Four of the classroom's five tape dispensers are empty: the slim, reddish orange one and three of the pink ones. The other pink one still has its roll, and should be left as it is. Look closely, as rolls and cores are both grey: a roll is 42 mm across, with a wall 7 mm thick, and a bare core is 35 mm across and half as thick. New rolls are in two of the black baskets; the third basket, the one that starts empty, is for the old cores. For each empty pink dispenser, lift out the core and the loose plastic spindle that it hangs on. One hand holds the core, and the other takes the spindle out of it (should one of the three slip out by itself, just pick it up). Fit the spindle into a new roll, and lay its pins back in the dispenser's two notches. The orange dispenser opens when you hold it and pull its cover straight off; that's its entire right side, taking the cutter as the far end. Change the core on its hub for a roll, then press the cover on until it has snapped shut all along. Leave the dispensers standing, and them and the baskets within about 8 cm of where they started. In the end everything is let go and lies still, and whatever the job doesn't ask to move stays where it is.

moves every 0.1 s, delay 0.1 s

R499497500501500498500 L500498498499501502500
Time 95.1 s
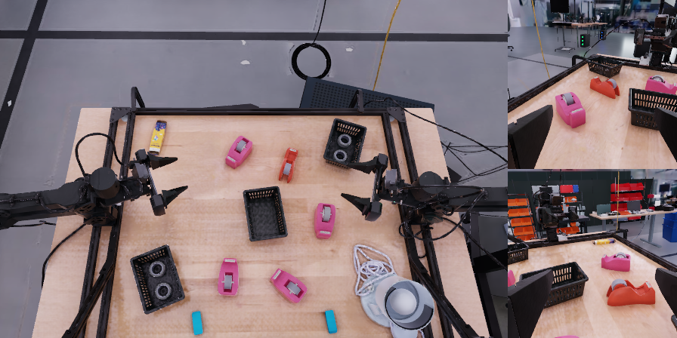C567 R566720338404505526526504596084 L458724341591514540541497409085

R499493500501499495500 L501495495498502504500
R498490500502499492500 L501493492497504506500
R497488499502498490500 L501491490497505507500
R497487498503498489500 L500490489496505507500
R499492499502499493500 L500495493497503505500
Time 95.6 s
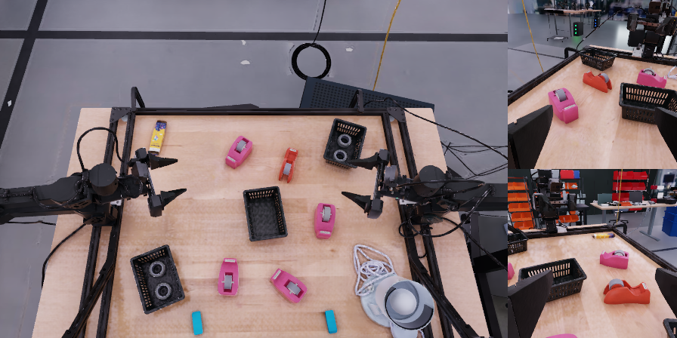C567 R566716338404515525525498597084 L458720338591523534536496407085

R499494499502498493500 L500495494498503505500
R498491499502498491500 L500492491497504507500
R498487498502498490500 L500490489496505508500
R499489499502498491500 L500492490497504507500
R499490499502498491500 L500492491497504507500
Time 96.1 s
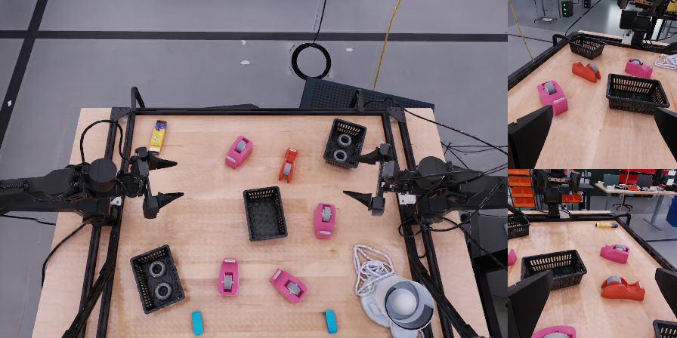C567 R565710337407528523521491597084 L458716333590534526530495405085

R499490499502497490500 L500491489496505508500
R499488498501497490500 L499490490496504509500
R500490499501498491500 L499492490497504508500
R500491498501498490500 L499493491497504508500
R500490499501497490500 L499491490497504508500
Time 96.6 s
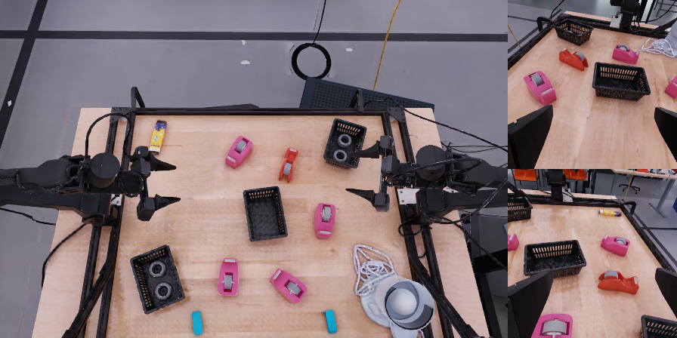C567 R565705336412542520515485598084 L457711329586548517524493403085

R500488498501497489500 L498491489496504509500
R501491499501497491500 L498493490497503508500
R501491499501497491500 L498492491497503508500
R501491499500497490500 L497492490497504509500
R502488498500497490500 L497490490497504509500
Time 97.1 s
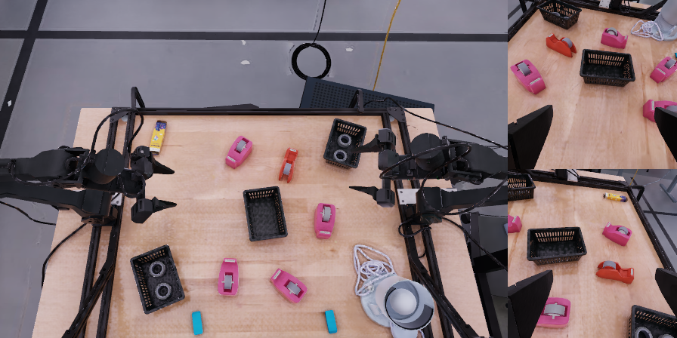C567 R565700336419557517508481598084 L456707324579560509518490402085

R502491498500498491500 L498492490497503507500
R502491498500497491500 L497493491497503508500
R502491498500496490500 L496493490497503509500
R504490498500496489500 L496491489497503510500
R503492498500497491500 L497493490498503508500
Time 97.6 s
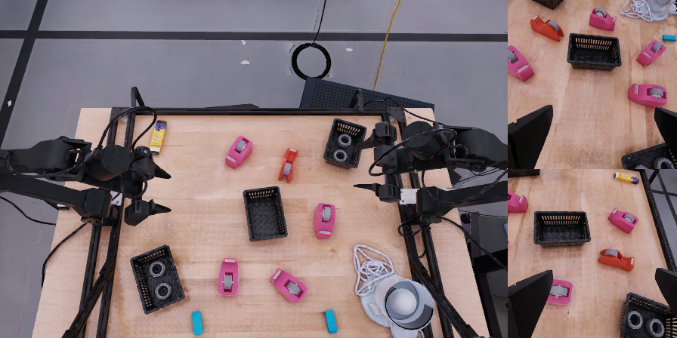C567 R565696335430570514499480598084 L455702318570571501514487402085

R503491498499497491500 L496493491498503508500
R504491498499496490500 L496492490497503509500
R504491498499497490500 L496492491497502509500
R503494498499498493500 L497495494498501506500
R502496499499498495500 L498496496499501505500
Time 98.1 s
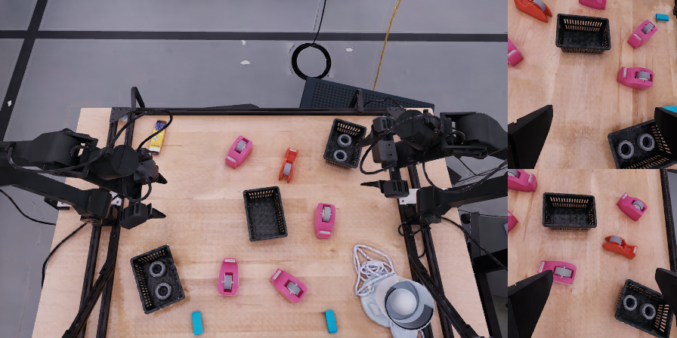C567 R567691334442581510491482598084 L453699314558581495512485402085

R501498499 L499498497
hold
hold
hold
hold
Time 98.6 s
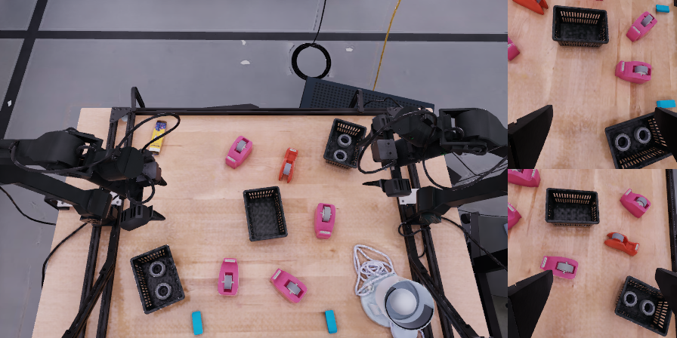C567 R567691334444583508488483598084 L453698313555583493511485402085

L502500501
L509501505500497501500
L519501509500493503500
L528502514500490505500
L535506521500487507500
L541511528500485508500
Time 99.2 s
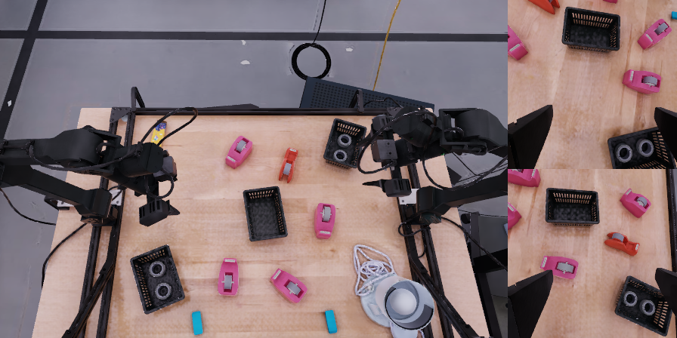C567 R567691334444583508488483598084 L462699317550586499522486404085

L545516535500483509500
L547522541500481509500
L546528548499480509500
L543534554499480510500
L538539558498480510500
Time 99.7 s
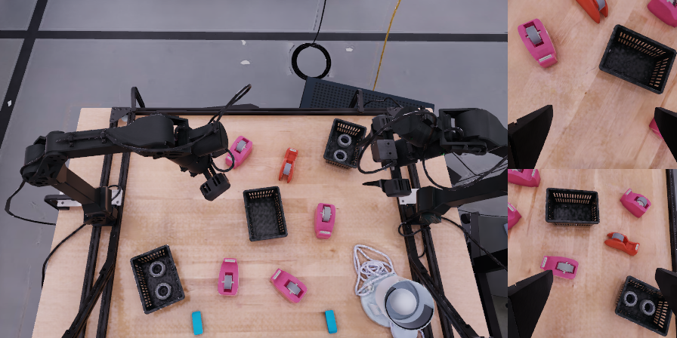C567 R567691334444583508488483598084 L484710337534593512553491416085

L531544558498481509500
L524546558498482508500
L516546555498484508500
L510542548498486507500
L506537540498488505500
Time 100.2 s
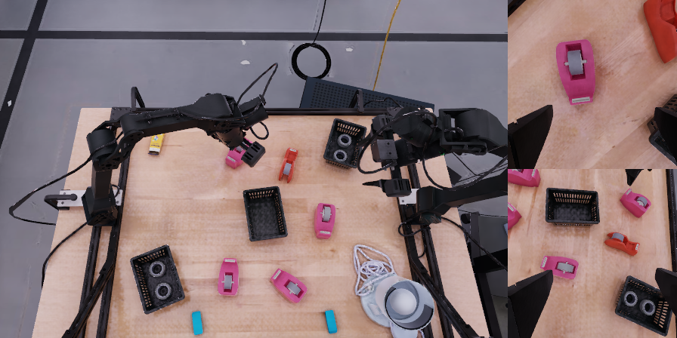C567 R567691334444583508489483598084 L496733366514598516577499437085

L503529530499491504500
L501517518499495502500
L500506507
hold
hold
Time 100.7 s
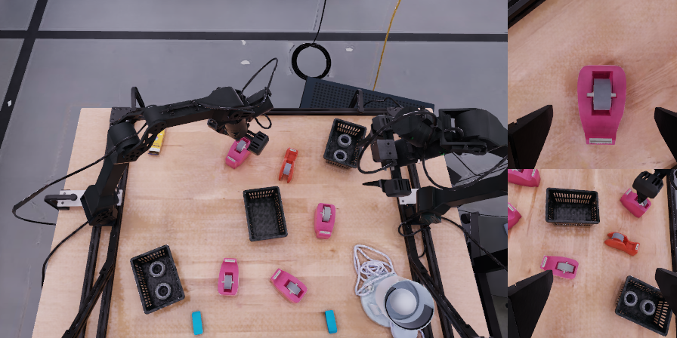C567 R567691334444583508489483598084 L496743376508599515584502446085

hold
hold
hold
L500504500501500500478
L500506500501500500478
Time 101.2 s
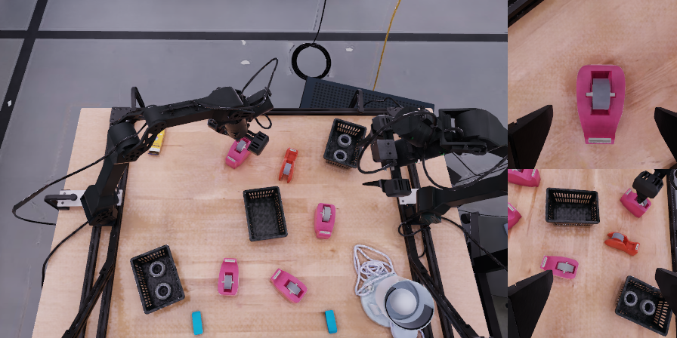C567 R567691334444583508489483598084 L496743376508599515584501446081

L500511500500500501466
L500514500500500500477
L499511501500500500487
L500509500500500500487
L500507501500500500489
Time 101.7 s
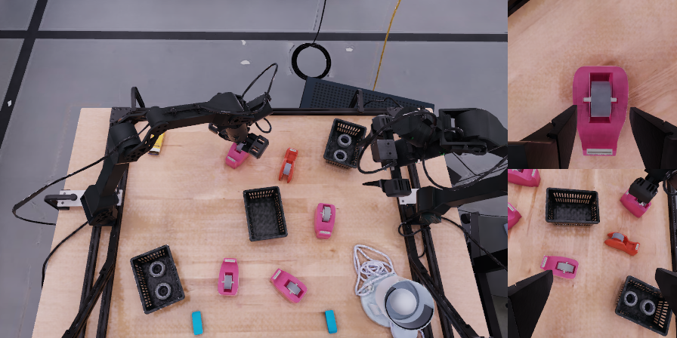C567 R567691334445583508489483598084 L497748376509598516584502445041

L500507500500500500493
L499507500
L500504500
L500503500
hold
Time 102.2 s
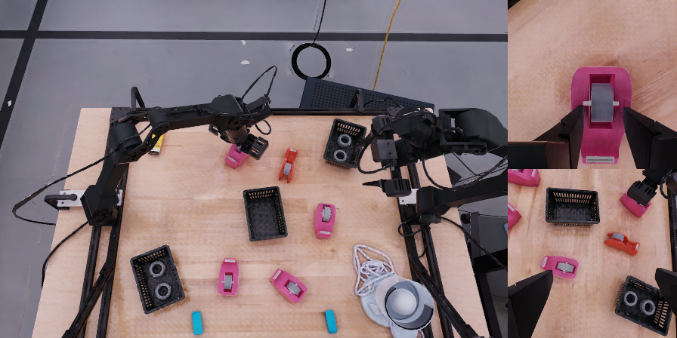C567 R567691334445583508489483598084 L497750376509598516584501445032

hold
L499501500500500501468
L499502500500500501468
L499500500500500500481
L499500500500500500483
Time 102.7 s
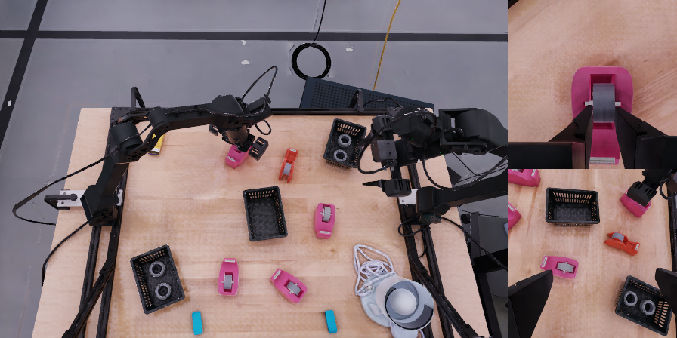C567 R567691334445583508489483598084 L496751376508598516584502445017

L500500500500500500483
L500500500499500500483
L499496501
L500492500
L500488500
L500485500
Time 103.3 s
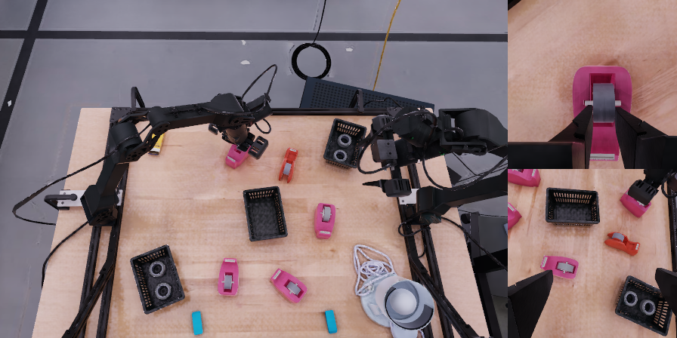C567 R567691334445583508488483598084 L496749376508599515584501445017

L500484500
L499486500
L499486499
L499486500
L500484500
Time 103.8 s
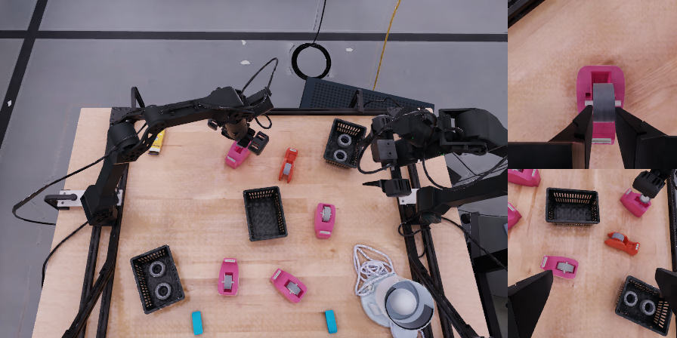C567 R567691334445583508488483598084 L496742376508599515584501445017

L500487500
L500489500
L499492500
L500494500
L500497500
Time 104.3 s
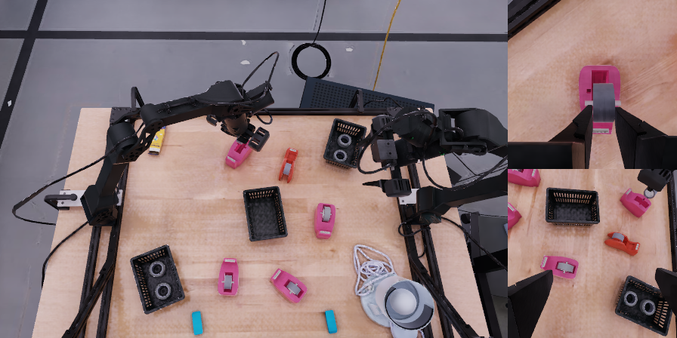C567 R567691334445583508488483598084 L496737376508599515584501445017

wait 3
L500499497
L502496490500497499490
L504492480498494498490
L505488469497491497490
L504486462495489496490
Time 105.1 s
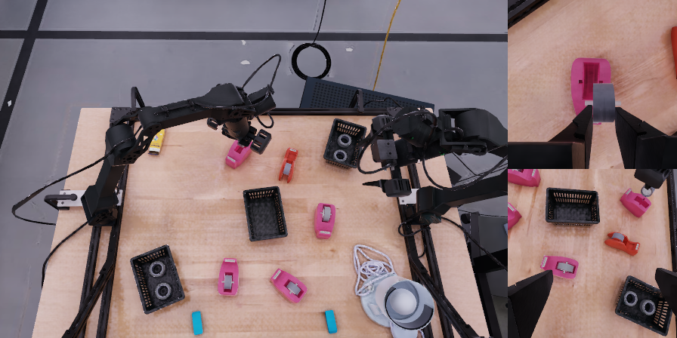C567 R567691334445583508488483598084 L498734371509598515586500450017

L503484455494488496490
L500482451494486496490
L497482448493485497490
L495482448493485497490
L492482449492485497490
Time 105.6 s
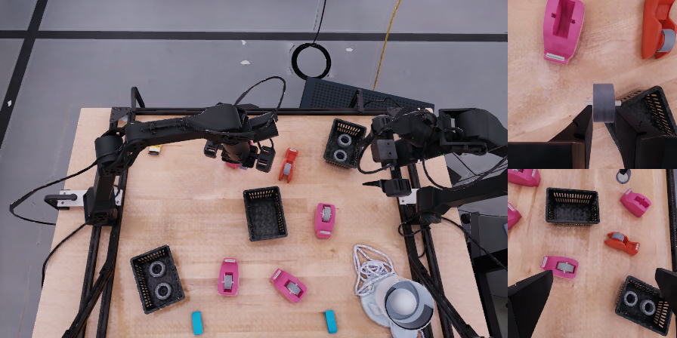C567 R567691334445583508488483598084 L499725347513599509595490471017

L489483452492486497490
L488485457493487498490
L488488463494488499490
L488490470495490500490
L490492478496493500490
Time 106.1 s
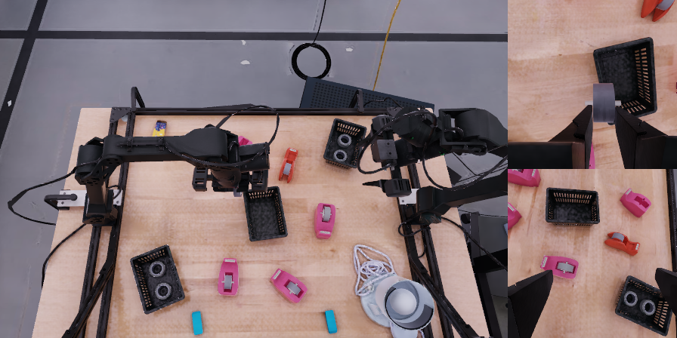C567 R567691334445583508488483598084 L495717326516599502599484495017

L494496487498496500490
L498499495
hold
hold
hold
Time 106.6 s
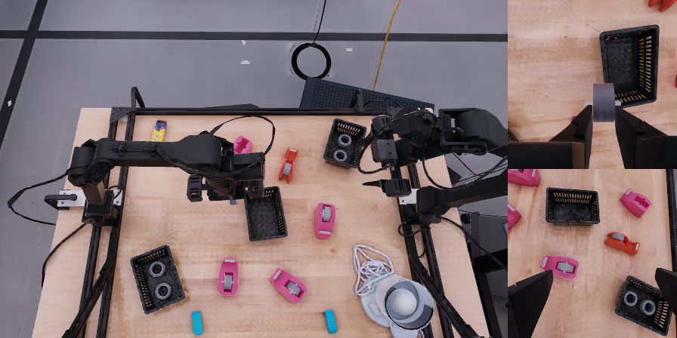C567 R567691334445583508488483598084 L493715321516599501599484501018

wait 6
R494502499500501503494
R488505499500501505494
R476509497500501510489
R468512496499501513492
R475510496499501510500
R475510497499501510493
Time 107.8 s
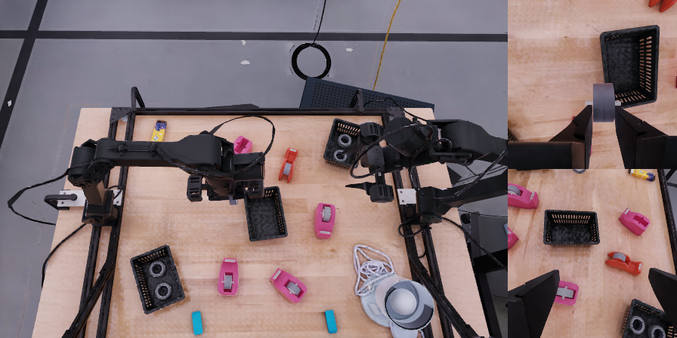C567 R557695333434574508492483598073 L493715321516599501599484501018

R470511495499500513493
R470511496499500513500
R470511496498500513492
R467512496498501514493
R470512496498501513495
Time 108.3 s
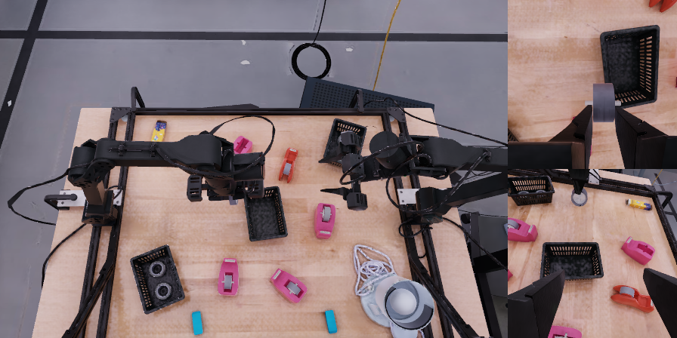C567 R543700330420559507496484599062 L493715321516599501599484501018

R470512495498500513492
R468512496497500514493
R471511495497499513500
R471511496497499513500
R468513495497499514500
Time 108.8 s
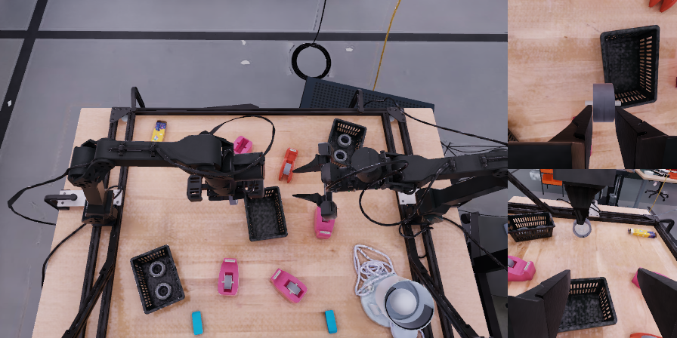C567 R528706328408539505500488599054 L493715321516599501599484501018

R471511495497499512500
R471511495497499512500
R471512495497499513500
R473511496497499512500
R485506497498499507500
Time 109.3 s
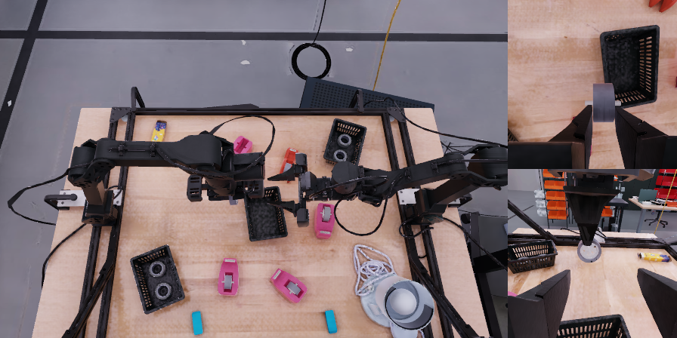C567 R513712325402518502501494600054 L493715321516599501599484501018

R487505497498499505500
R486506498498499506500
R486505498499499506500
R489503498499499505500
R491502498499499504500
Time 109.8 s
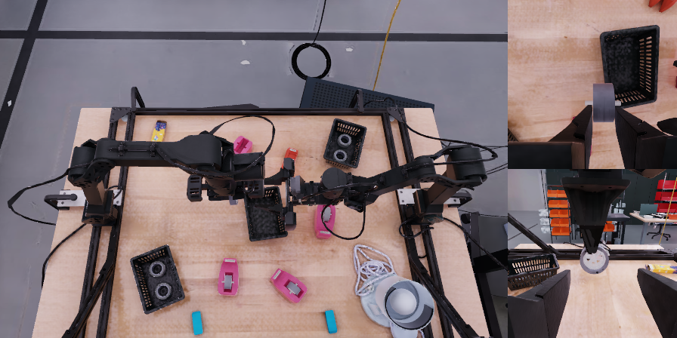C567 R506715324400508500500497600054 L493715321516599501599484501018

R493503498499499503500
R495502499
R495502499499500502500
R495501500
R495501499499500502500
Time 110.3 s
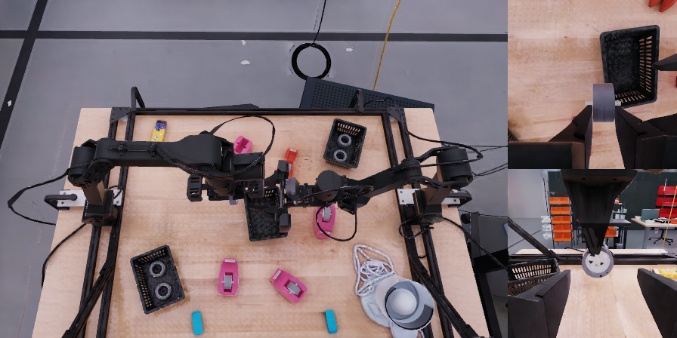C567 R503716324400504499499498600054 L493715321516599501599484501018

R495501499500499503500
R497502499
hold
hold
hold
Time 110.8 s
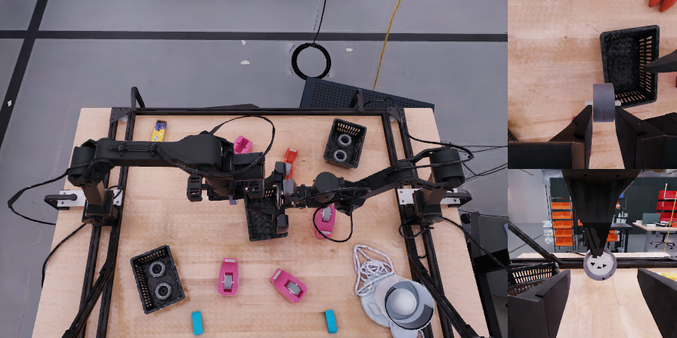C567 R501717323400501498498499600054 L493715321516599501599484501018

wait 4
R492501500
R487501499
R489501499
R491501499
R491501500499500500500
R492502500
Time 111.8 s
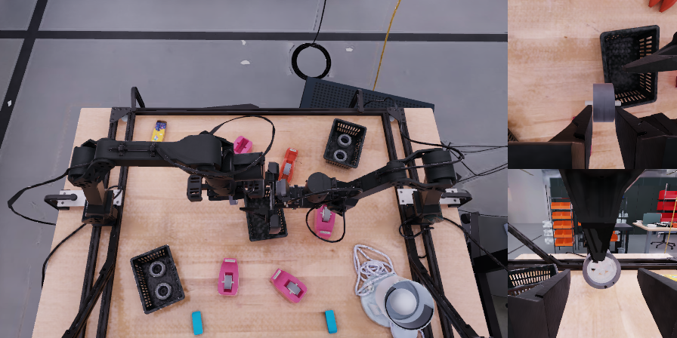C567 R496718323400500498498499600054 L493715321516599501599484501018

R494501500
R496501500
R497501500
R496501499
R495501500
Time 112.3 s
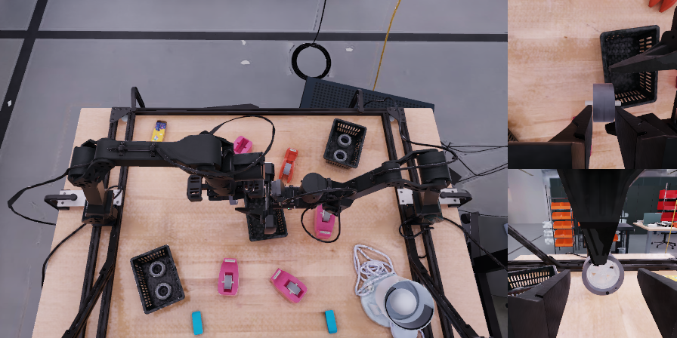C567 R494718323400500498498499600054 L493715321516599501599484501018

R497500500
R498500501
R498501500
hold
hold
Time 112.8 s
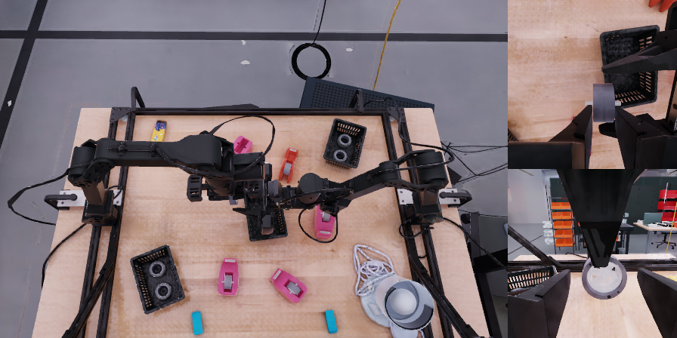C567 R492718323400501498498499600054 L493715321516599501599484501018

R500499500500500501460
R500499500500500501460
R500500500500500500460
R500501500500500499467
R500501500500500500467
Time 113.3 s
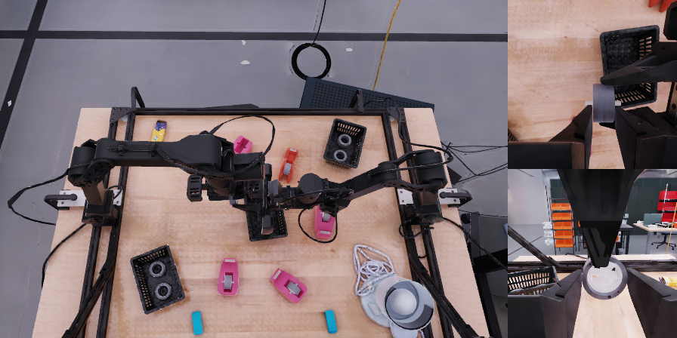C567 R492718323400500498498499600034 L493715321516599501599484501018

R500500500500500500467
hold
hold
hold
hold
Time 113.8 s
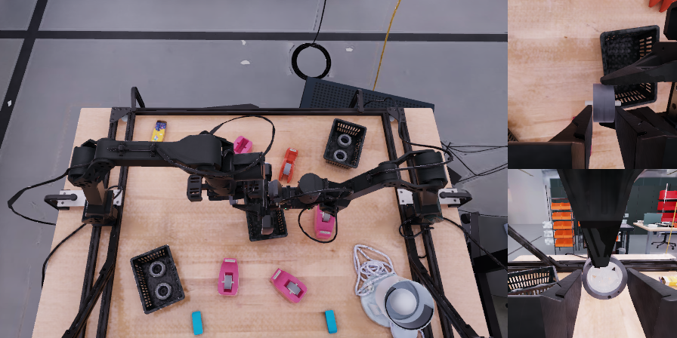C567 R492718323400500498498499600034 L493715321516599501599484501018

hold
hold
hold
L500500500500500500514
L499500500500500500512
L500500500500500500510
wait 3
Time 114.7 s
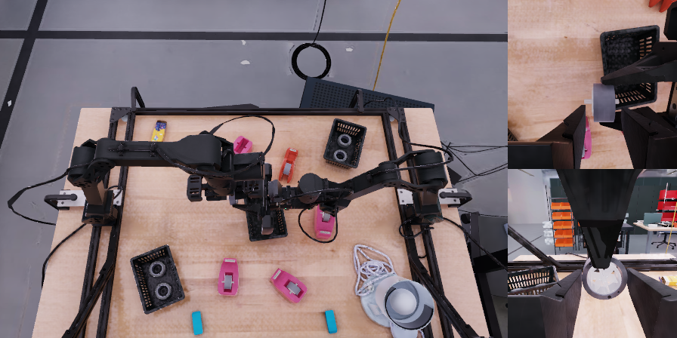C567 R492718323400500498498499600034 L493715321516599501599484501028

L499498500
L499497500
L499494500
L498490500
L498492500
L499495500
L500498500504522500500
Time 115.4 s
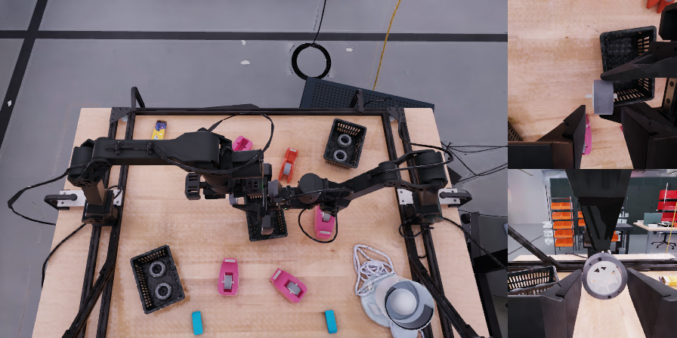C567 R492718323400500498498499600034 L492712321516599501599484501028

L500499500509544500500
L500500500512555500500
L500500500512554500500
L500499500511554500500
L500500500511555500500
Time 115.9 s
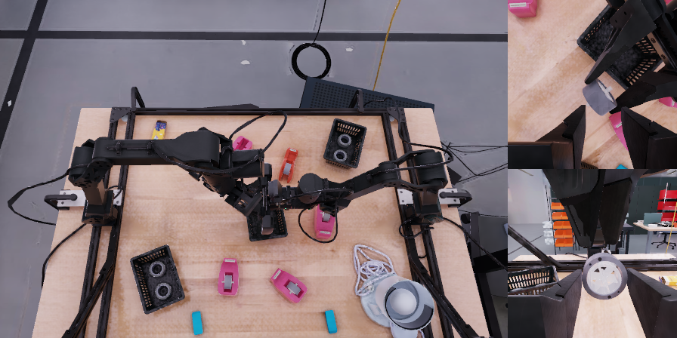C567 R492718323400500498498499600034 L492712321516599502571489430028

L500500500511555500500
L500501500512555501500
L499500500507532498500
L496500501502510496500
L494501501500499493500
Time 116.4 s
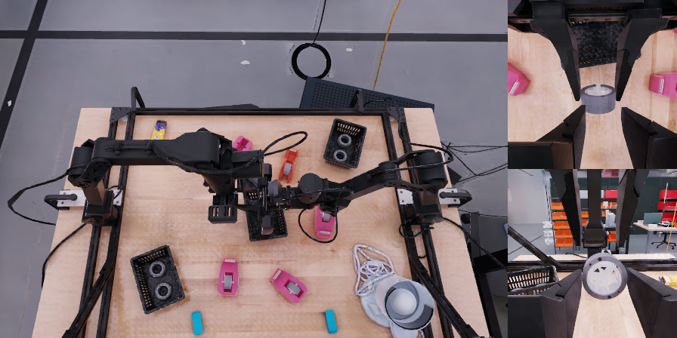C567 R492718323400500498498499600034 L491712322518598502501502400028

L494501501500499492500
L494501501500500492500
L495501501500500493500
L495501501500500493495
L496502501500500493500
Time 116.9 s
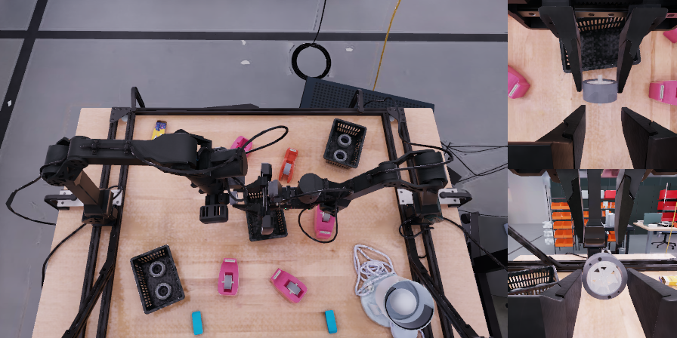C567 R492718323400500498498499600034 L488712322531595502502502400028

L496502500500500493500
L496502500500500493500
L496501501500500493500
L497502501500500492500
L498503501500500490500
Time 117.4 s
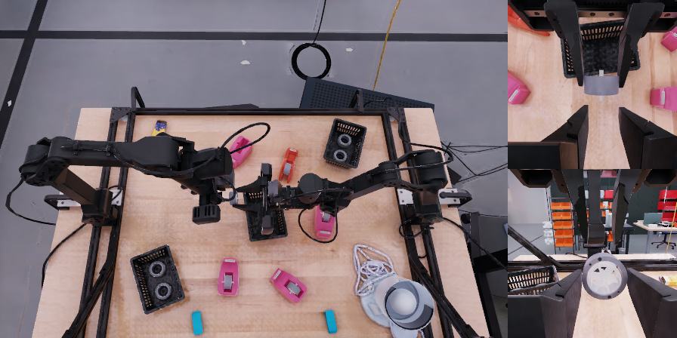C567 R492718323400500498498499600034 L486713322542591502503502400024

L497503501500500489500
L498502501500500492500
L500502501500500491492
L500503500500500489492
L501503500500500491495
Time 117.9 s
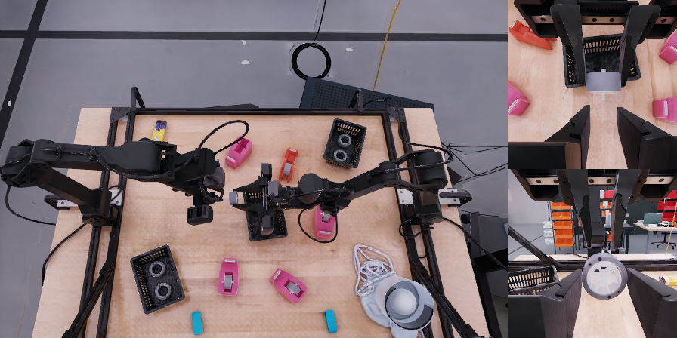C567 R492718323400500498498499600034 L485715323557582503503502400019

L500502500500500495500
L500501500500500496500
L500501500
hold
hold
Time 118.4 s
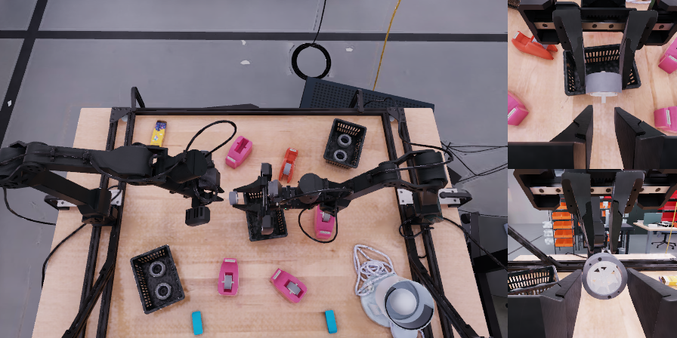C567 R492718323400500498498499600034 L485716323564577503503501400017

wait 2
L501502499
L503503499
L506506499
L507509499500500501500
L506509499
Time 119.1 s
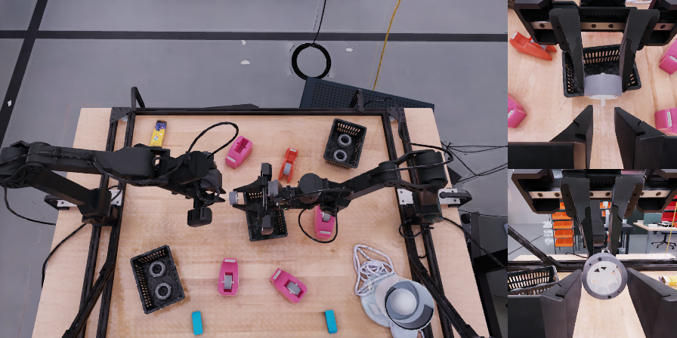C567 R492718323400500498498499600034 L487718322564577503503501400017

L505506500
L504504500
L503504500
L502503500
L502502499
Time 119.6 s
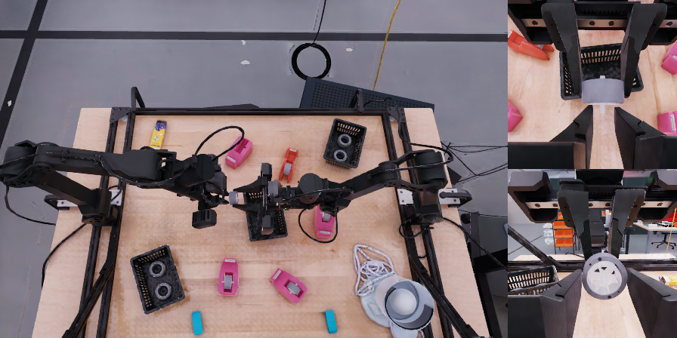C567 R492718323400500498498499600034 L489720322563577503502501400017

hold
hold
L500501501500500500483
L500501500500500500483
L500500500500500500494
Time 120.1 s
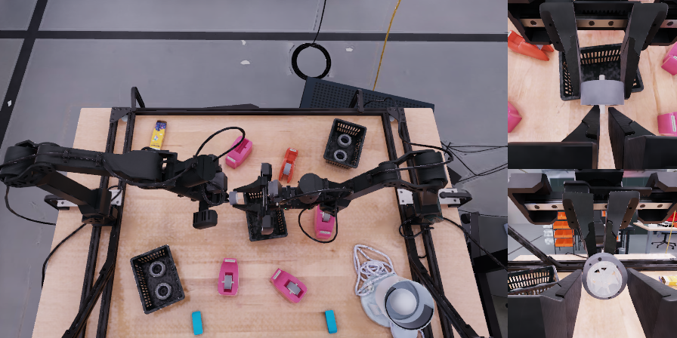C567 R492718323400500498498499600034 L489721322563577503502501400005

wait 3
L498500500
L495501500
L492501500
L490501500
L489502500
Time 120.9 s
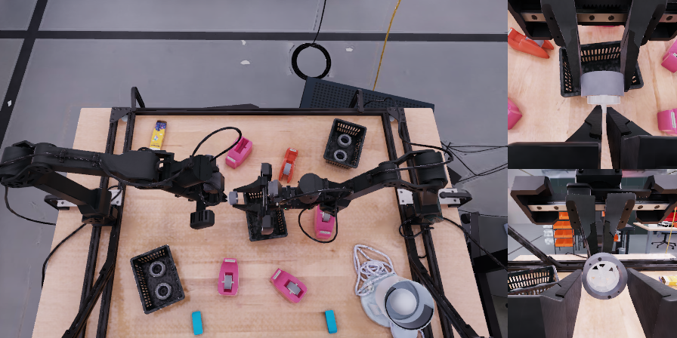C567 R492718323400500498498499600034 L487721322563577503502501400003

L493502500
L494501501
L493501501
L493502500
L493502500
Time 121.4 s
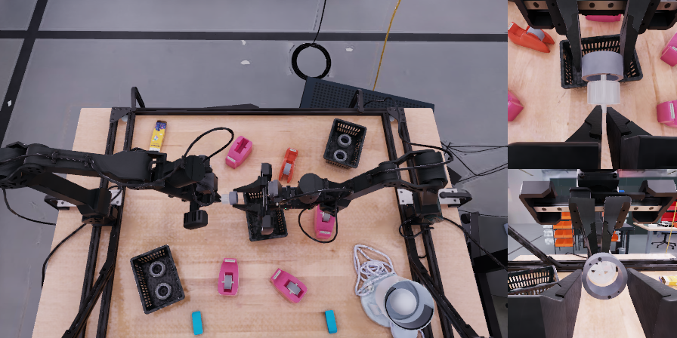C567 R492718323400500498498499600034 L483721322563577503502501400003

L494501500
L495500500
L496500500
L496501501
L495501500
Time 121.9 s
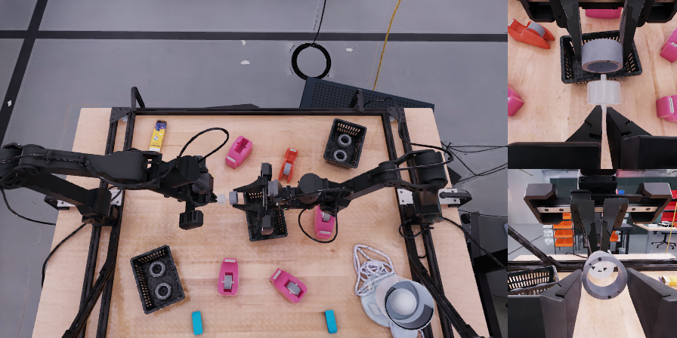C567 R492718323400500498498499600034 L481722322563577503502501400003

L495501500
L495501500
L495502500
L494502500
L495501500
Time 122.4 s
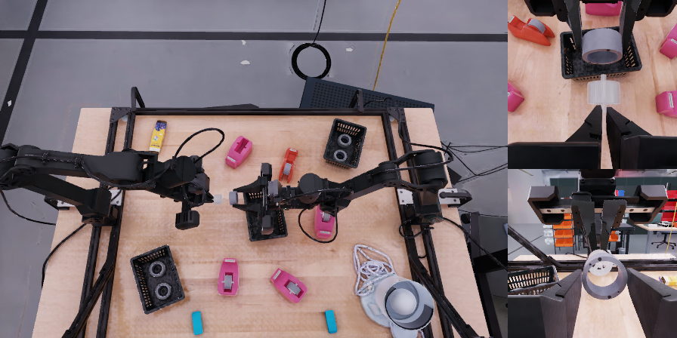C567 R492718323400500498498499600034 L478722322563577503502501400003

L496500500
L496501500
L497501500
hold
hold
